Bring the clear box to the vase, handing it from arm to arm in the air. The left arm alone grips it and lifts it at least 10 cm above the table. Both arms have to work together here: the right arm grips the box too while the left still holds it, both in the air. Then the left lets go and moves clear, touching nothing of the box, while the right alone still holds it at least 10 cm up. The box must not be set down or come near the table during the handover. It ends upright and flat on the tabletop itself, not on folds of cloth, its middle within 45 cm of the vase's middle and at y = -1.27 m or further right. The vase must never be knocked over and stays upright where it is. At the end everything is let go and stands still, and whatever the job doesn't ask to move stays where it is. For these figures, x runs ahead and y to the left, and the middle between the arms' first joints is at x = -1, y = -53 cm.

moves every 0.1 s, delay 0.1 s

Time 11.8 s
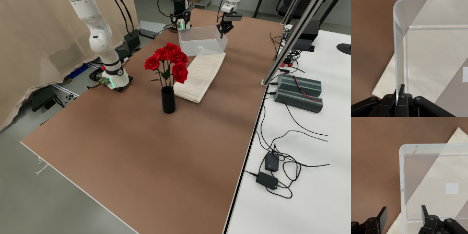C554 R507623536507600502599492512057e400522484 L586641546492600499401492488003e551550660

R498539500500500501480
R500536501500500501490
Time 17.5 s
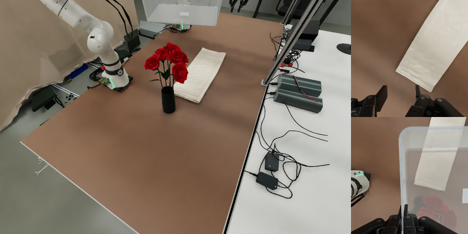C554 R468555468507600499598493480003e355528474 L603604560493600499401492488050e552543668

R465484417499504500496
R465492416499505500496
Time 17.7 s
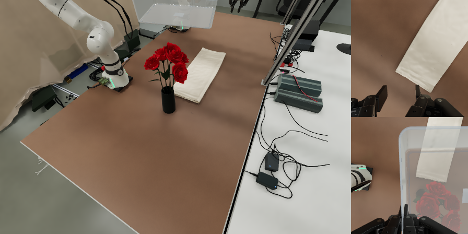C554 R460550453507600499597493475003e352529473 L603604560492600499401492488050e552543668

R465496416499504500496
R465499416499504499496
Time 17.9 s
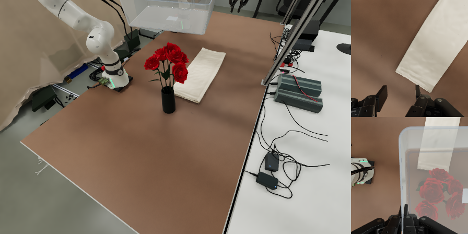C554 R453550440506600499595494471003e349531472 L603604560493600499401492488050e552543668

R465499416499504499496
R464499416499504499496
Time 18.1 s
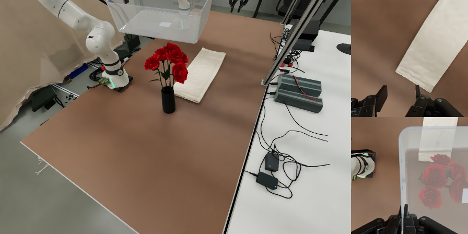C554 R448550430506600499594494468003e348531472 L603604560493600499401492488050e552543668

R465498416499504499496
R465498415499504500496
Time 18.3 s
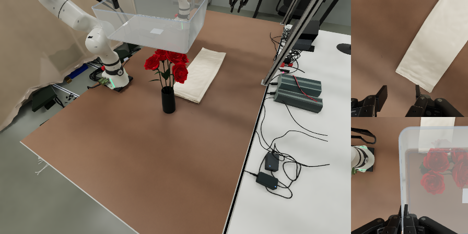C554 R439550415507600499593493463003e346532471 L603604560493600499401492488050e552543668

R466497415499504500496
R467496413498504500496
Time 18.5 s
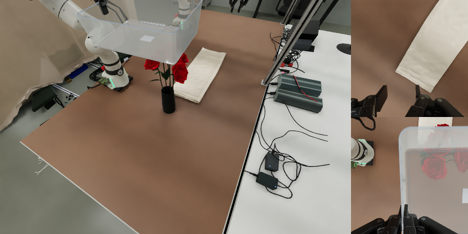C554 R433550406507600499591493460003e346533470 L603604560493600499401492488050e552543668

R468495411498504501496
R470500410498504501496
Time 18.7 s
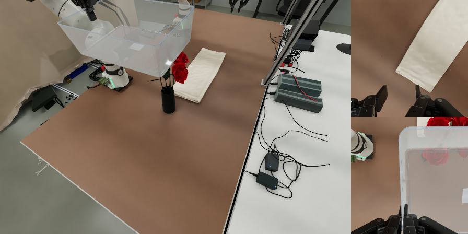C554 R424551391508600499589493456003e347532468 L603604560493600499401492488050e552543668

R472505409497504501496
R477521414497501501496
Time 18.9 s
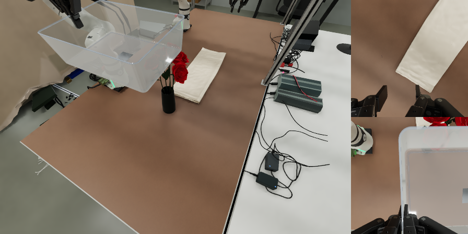C554 R418552382508600500588493453003e349531467 L603604560493600499401492488050e552543668

R481535421496499501496
R490544437496497501496
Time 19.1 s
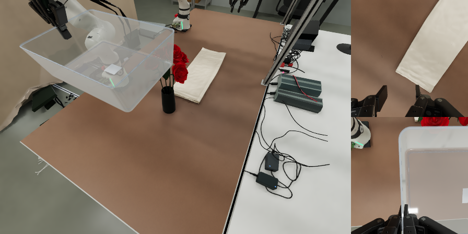C554 R411557368508600500586493450003e352530464 L603604560493600499401492488050e552543668

R497549450496497501496
R504545466496496501496
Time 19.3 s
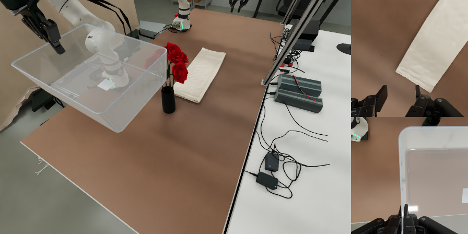C554 R408562362507600500586494449003e353530462 L603604560493600499401492488050e552543668

R508540475496495500496
R512526483497495499496
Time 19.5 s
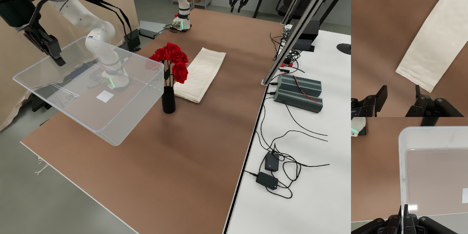C554 R406571357506600499586495449003e352530462 L603604560493600499401492488050e552543668

R513514487497495499496
R514506489496495498496
